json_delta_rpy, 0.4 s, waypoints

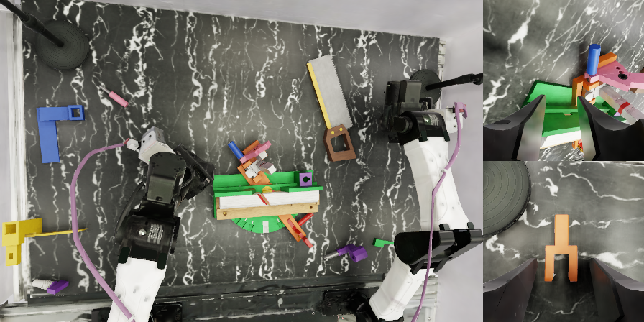R 533 -417 19, 10 -84 -54, -99 -11 -1, 57. L 398 153 84, 44 -33 -83, 52 -66 54, 33. Camera 458 179 723, -6 -18 -98, 2 -98 18

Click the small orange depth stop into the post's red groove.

{"right": {"position": {"x": 0.2, "y": 0.7, "z": 0.1}, "rotation": {"roll": 0.3, "pitch": -0.1, "yaw": 0.0}, "grip": 0.58}, "left": {"position": {"x": -0.2, "y": -0.1, "z": 0.3}, "rotation": {"roll": 0.0, "pitch": 0.1, "yaw": 0.0}, "grip": 0.37}}
